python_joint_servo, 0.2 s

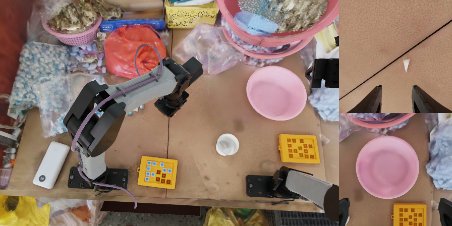R joints -13 75 91 -79 -6 -11, 276 -342 300, 46 0 -89, 1 -100 0, 90. L joints -44 110 79 -62 1 -94, 245 64 66, -4 3 -100, 77 -63 -5, 28. Camera -30 53 842, 32 2 -95, 5 -100 0
right.servo_j([-0.221, 1.312, 1.589, -1.383, -0.105, -0.199])
right.gripper.move(0.090)
left.servo_j([-0.763, 1.920, 1.378, -1.077, 0.011, -1.646])
left.gripper.move(0.028)

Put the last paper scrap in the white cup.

left.servo_j([-0.763, 1.938, 1.331, -0.980, 0.008, -1.656])
